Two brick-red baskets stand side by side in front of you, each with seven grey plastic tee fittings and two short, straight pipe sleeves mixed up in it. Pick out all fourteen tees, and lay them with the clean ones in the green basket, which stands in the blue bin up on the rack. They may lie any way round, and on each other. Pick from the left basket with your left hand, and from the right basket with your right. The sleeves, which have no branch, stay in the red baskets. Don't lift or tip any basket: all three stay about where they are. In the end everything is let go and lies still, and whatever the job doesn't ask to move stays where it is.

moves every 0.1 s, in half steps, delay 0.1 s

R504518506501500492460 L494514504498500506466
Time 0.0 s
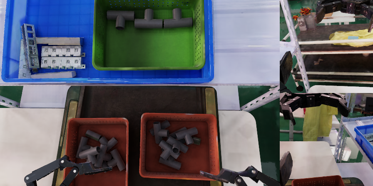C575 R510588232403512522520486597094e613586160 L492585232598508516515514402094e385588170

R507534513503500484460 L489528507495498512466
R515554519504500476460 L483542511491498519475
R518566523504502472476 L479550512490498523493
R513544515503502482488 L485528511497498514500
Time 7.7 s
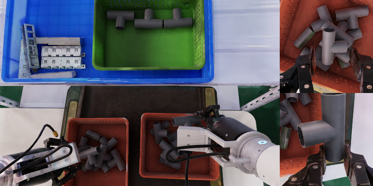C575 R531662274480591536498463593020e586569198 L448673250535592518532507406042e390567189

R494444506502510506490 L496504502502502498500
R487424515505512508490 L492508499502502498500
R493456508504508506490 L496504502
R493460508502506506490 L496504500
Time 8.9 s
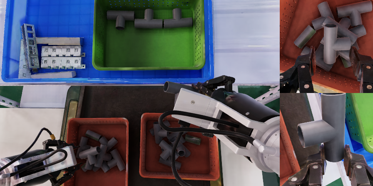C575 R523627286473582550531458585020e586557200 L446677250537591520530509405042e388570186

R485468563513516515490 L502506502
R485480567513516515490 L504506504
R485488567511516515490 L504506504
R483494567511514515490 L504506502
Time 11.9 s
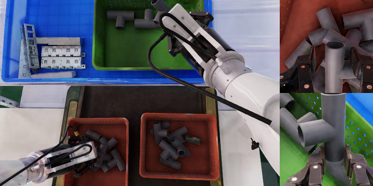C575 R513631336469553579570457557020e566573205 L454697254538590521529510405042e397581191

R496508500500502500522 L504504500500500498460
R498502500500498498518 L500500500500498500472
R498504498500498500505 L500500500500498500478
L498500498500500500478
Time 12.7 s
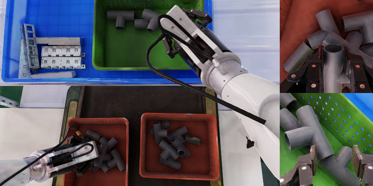C575 R512632336469553579570457557040e565574205 L454699255538590521529510405023e398582191

R505486484498502500500
R508470469496502502500
R514464453492502499500e555470494 L498484498
R514466443488506505500e553462494 L496466498
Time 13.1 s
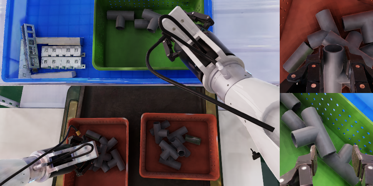C575 R512628332468555578572461557040e570572204 L454698254538590521529509405023e398582191

R510472451490504503500 L494464504
R512484447486508505500 L493454510504498500490
R509486436479512508500 L497442512
R506484442481510507500 L499442516504498500490
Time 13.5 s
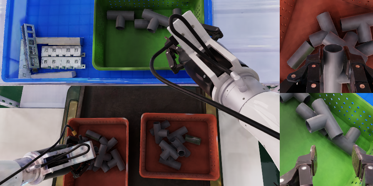C575 R514624320470561573578471556040e578566203 L454690254538590521530509405023e395578190

R506488444481510507500 L502440524506496498490
R509498440479510508500 L506436527506496498490
R509496440479512508500 L510430533506494498490
R507498464488508505500 L508454525
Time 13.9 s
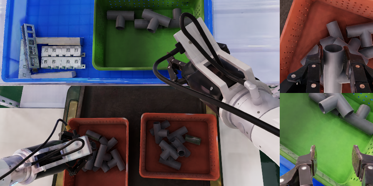C575 R515622309471568567582482554040e580561203 L455680257538589524532511406022e393573190

R505502466490506505500 L508454525506498498490
R510508453483512509500 L510444527504494498490
R510508443479512508500 L517428539506494496490
R505502466488506503500 L512452529506498498490
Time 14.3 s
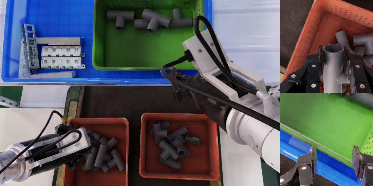C575 R517623299472575561588495547040e581559203 L457669263538588528537513408022e392568191

R504510468490508503500 L514454525506498496490
R505518458483512507500 L516444527506494496490
R508522450479514506500 L519428538508494497490
R506512470488510505500 L512452527506498498490
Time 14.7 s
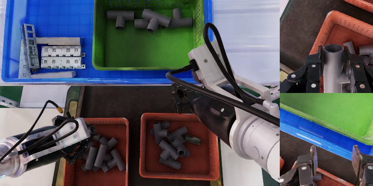C575 R518626291473579554591503541040e582557202 L460659268539586532540516410022e393564193

R502516470490508505500e506488498 L514454527504496498490
R505528460483512507500e506488498 L516446529504494496490
R509534457482514505500 L523428540508494497490e509484511
R506520474488510503500 L514454525506496498490
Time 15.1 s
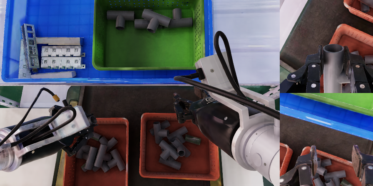C575 R519630284474584548594511532040e583556202 L462649273539585536543518412022e394560195

R504526472488510503500 L518456523506498498490
R507540462484514505500 L518448529506494496490
R507550454482516505500e506500498 L523430542510494495490
R504532472488510503500e506492498 L514454527508498497490
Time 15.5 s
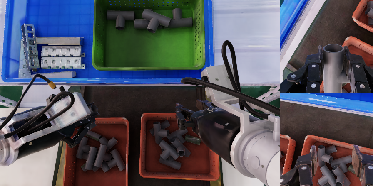C575 R520636278475587542596517521040e583557202 L465639279539582541547521414022e396558197

R506528476490508503500 L516458527508496499490
R508538471486514505500 L519450536508494497490
R511556459482518505500 L529436542510496495490
R508538473488512501500 L518458529506496496490
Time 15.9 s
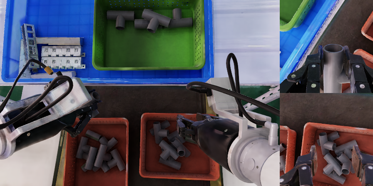C575 R521644272476590536597522510040e583557202 L468630285539579547550524417022e398555198

R506538472488510501500 L520460534510496497490
R507548466486516503500e502508498 L523454546512492495490
R509560457482518505500e502512498 L530444554514494495490
R504536474490510503500 L522462534510498497490
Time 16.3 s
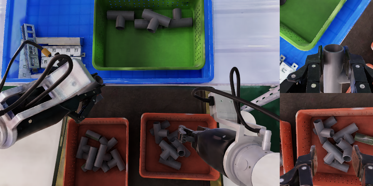C575 R523653266478593530597524497040e583560202 L472622293539575553555528421022e400553200

R506536476490512501500 L523472538510496495490
R506548468486516503500 L526474554514492495490
R511562459482518503500 L533470563517492493490
R506538474488512501500 L526482534510498497490
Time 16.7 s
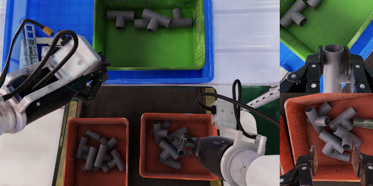C575 R524661260478595524595526484040e583564201 L476615303538569562559533427022e403553202

R502538476490510501500 L521498538508498497490
R502548472488514501500 L520502552512494497490
R507552466486514499500 L524506550512494497490
R504538476490512499500 L523506536508498497490
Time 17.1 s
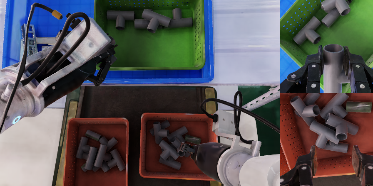C575 R525670255480596517593525473040e581568201 L480613313537563569563538432022e407555205

R501532486494508500500 L518510527506498496490
R501530492496504500500 L510510525
R500524496 L511512519502500498490
R500520496498502500500 L509508515504498498490
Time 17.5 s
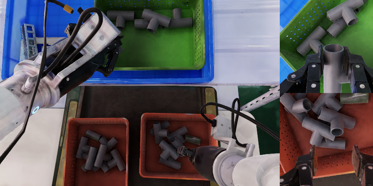C575 R525677252480597514591524467040e580571201 L482615319537559572564540434022e410558206

R500518496 L507506513
R500516496498502500500 L509508511
R500516496496502500500e494498504 L507506513502500498490
R500516496e494496504 L507506511
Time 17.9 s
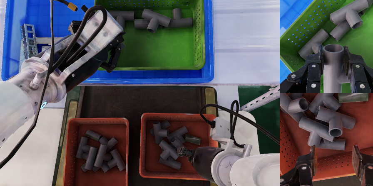C575 R525680251480597513591523465040e579573201 L483616321536558573565541436022e411560207

R498508498498502500500 L505504508
L506500504
L506498500e500510500
L504498500e500510498
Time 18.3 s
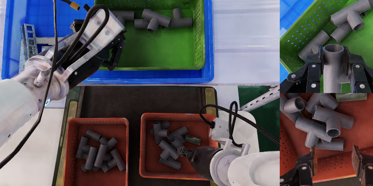C575 R525682251481597512591523464040e578572201 L483617323536557573565541436022e412561207

hold
hold
hold
hold
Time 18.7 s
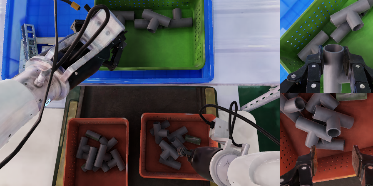C575 R525682251481597512591523464040e578573201 L484617323537557573565541436022e413562207

R496524504500502498500 L505508512504506498490
R494546506500504496500 L508516525508514497490
R490562501 L508528533506516494490
R492566503500500496500 L505530538504516494490
R492558503 L509532535502510494490
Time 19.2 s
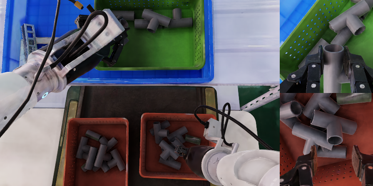C575 R524691252483598513590521462040e574577201 L485621327545553571556545431022e415566208

R492548503 L514534531500506494490
R496536504 L515532519
R498530502 L513526509496500494490
R498518500500500500460 L510514503500500498521
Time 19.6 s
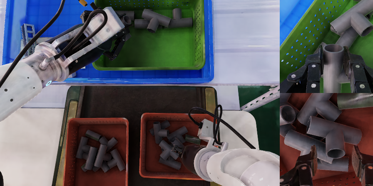C575 R523699253483598513590520462040e569581201 L486626333549551570554545429022e423569210

R500508498500500500460 L504506500498498498521
R502502500502500500472 L502500500500500500517
R502502500502500500479 L498498502500500500505
R502504498500498500479 L500496502
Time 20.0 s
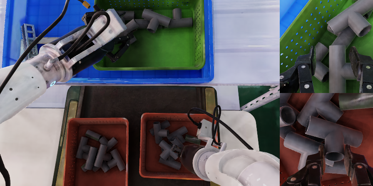C575 R522701254483598514590521462022e568582201 L488628333550551570555544429041e424570210

R502504498500500500479 L502496500
L502496500
hold
hold
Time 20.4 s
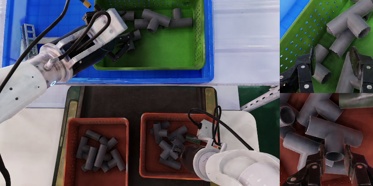C575 R522701253483598514590521462022e569583201 L488628333550551570554544428042e425570211

L489484487
L482470473
R500482498 L469466458499504508500
R502464498 L464466447497506512500
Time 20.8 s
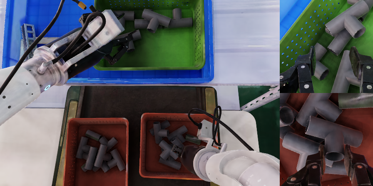C575 R522701253483598514590521462022e569582201 L487625329551552569554543428042e418569208

R504464504 L471468458497504510500
R502458506502496500490 L473480454497504512500
R498446506 L474488440493508516500
R497438512504496500490 L471488434493510517500
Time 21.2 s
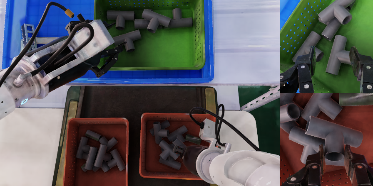C575 R523693253483598514591521464022e572579201 L482620318549558565548544424042e409563205

R497460508 L479486460495504510500
R497456510504496500490 L479498458495504512540
R495440516506494500490 L476510442493508516540
R492426525508494503490 L473510434493510517534
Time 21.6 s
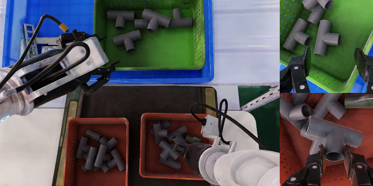C575 R522683255483597516592522467022e574573202 L478620307546566560540545420063e404558203

R495452516504496502490 L479504458495506512515
R495452516506496500490 L481512458493506512506
R493440517508494501490 L480524446491508513500
R490426525510492501490 L477530436491512515500
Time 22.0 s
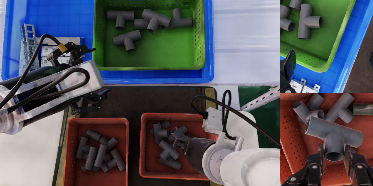C575 R521672259481596520593524471022e576567203 L474623296543573554531544416088e401555201

R495452516506494500490 L483518459493508512500
R493452514506494500490 L483524461493506512500
R493440517508494499490 L484536453491510513500
R488426527512492501490 L478546444489512515500
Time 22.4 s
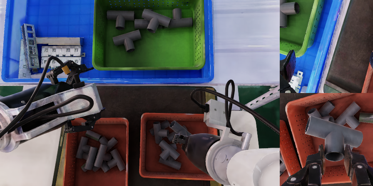C575 R520663262480595524594525476022e577562204 L471627288540578548523542412088e400553200

R491452515508494501490 L483530465493506510500
R493454514508496501490 L486532467493508510500
R491440517510494499490 L481548460491510513500
R488426525512492499490 L480560452489510515500
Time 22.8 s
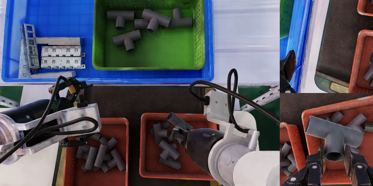C575 R518652266479593529595527482022e578557204 L468634279536584541513539409088e400553200

R491452515508496501490 L488540467493508510500
R491454515508496499490e502464498 L488542471491508509500
R490442521510494499490e500456498 L484554467489510511500
R484426531514492499490 L483566457489512513500
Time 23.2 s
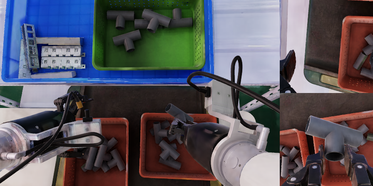C575 R516639271478591536595527488022e578550204 L464645271531590532503533406088e401555201

R489454515510494499490 L490544471491508509500
R489456519510494499490 L488546473491508509500
R490446531514494499490 L488554469491510509500
R487432543518492499490 L483568459489512513500
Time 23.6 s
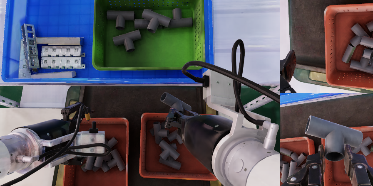C575 R514628275477588542596528494022e578544204 L461655265526593525494527404088e404557203

R488456527512494499490 L488546473491508509500
R489464535512496499490 L490546473491508507500
R486462551516494497490 L488556469489510509500
R485454563520492498490 L485568461487512513500
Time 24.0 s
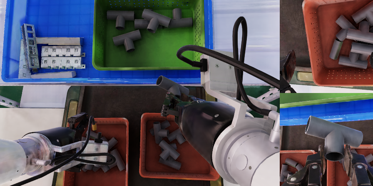C575 R511619283476584549596527501022e577541204 L458666259521596517485521403088e407560204

R489470539514494499490 L490544475491508507500
R493486546512496499490 L492546475491508507500
R490496557514494497490e490506505 L488554473491508509500
R492500556514496497490 L492556469489508509500
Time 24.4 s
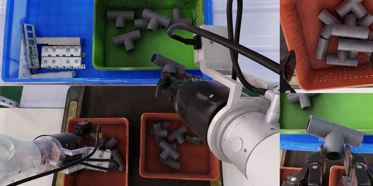C575 R509614293475578557596525509021e576541204 L456676254516598510478513403088e411564206

R491500543512496499490 L494544477492506505500
R493504536508498499490 L497534486496504504500
R496510528506498498490 L497530490498502504500
R497510520 L498526494498502502500
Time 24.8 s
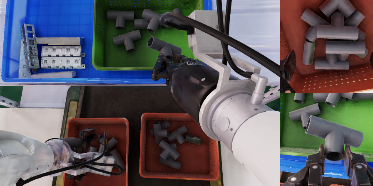C575 R507614302474573563596523513021e574544205 L454684250512599505473508404088e415568207

R499510516504498500490 L498522494
R499508516 L498518496498502502500
R499508514504498498490 L498516496
R499506514 L500516496
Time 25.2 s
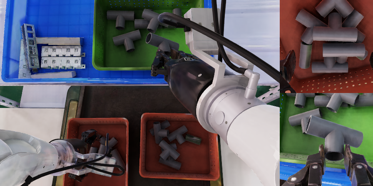C575 R507616305473572564596523514021e574546206 L454688249511599504472507404088e417570208

R495506512504498500490 L498516496498502502500
R497504510 L498512496
R502504504 L500506496
L498504496
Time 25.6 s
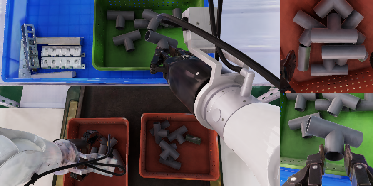C575 R506617307472570566596523516021e574548206 L454690249510599503471506405088e418572208

hold
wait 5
R499510514500496498490 L502522500
R498522528502492496490 L502546498
R494534532502490498490 L502560496
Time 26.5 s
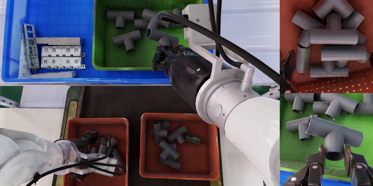C575 R507619310473570566596521518021e573549206 L454693249510599503471506404088e419573208

R489538533502486500490 L504564496
R490538529500490500490 L506556496
R488536521500492502490 L508550497498502502500
R483532511502494502490 L506538498e532522500
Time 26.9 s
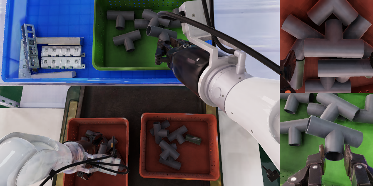C575 R507626317469570564595517527021e570554207 L454705249510599502471505405088e423580207

R489530509 L508528499
R489522507 L506514500500500498460
R492516505 L506504500500500498460
R492508501500498500522 L506500500500500498460
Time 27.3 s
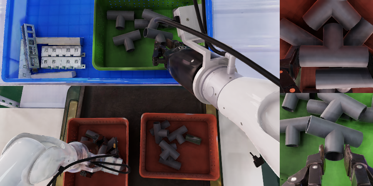C575 R506632319468569564594518528021e567558207 L454710248509600502470505405077e427583207

R494502498498498502522 L504500500500500500460
R492498497500500502518 L504498500500500500460
R494500498500500502505 L504498500500500500460
R496500498
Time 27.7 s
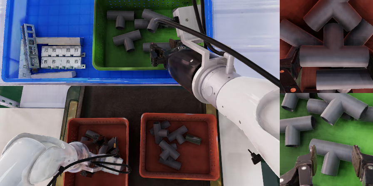C575 R505633319467569564594519528040e567559207 L455710248509600502470505405076e427583207

hold
hold
R496500500
R496500500
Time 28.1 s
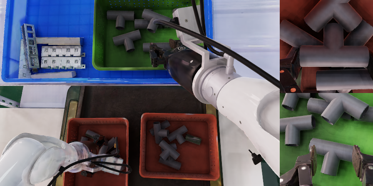C575 R505633319467569564594518529041e567559207 L455710248510600502470505405076e427583207

R501486490 L500478502
R503470480 L500458502500498498490
R514454471498498498500 L501432512504494496490
R519448463496496496500 L503418516506490494490
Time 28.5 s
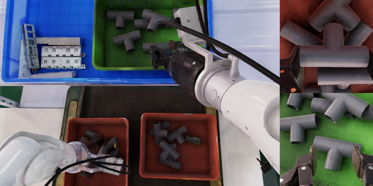C575 R506629316466569564594519529041e570557207 L456704248511599502472505404076e424580207

R517454455494494496500 L508418525507490492490
R516464451494494498500 L510424527507488490490
R516470449492494497500 L514428527509486491490
R510482469494496498500 L507454519506492494490
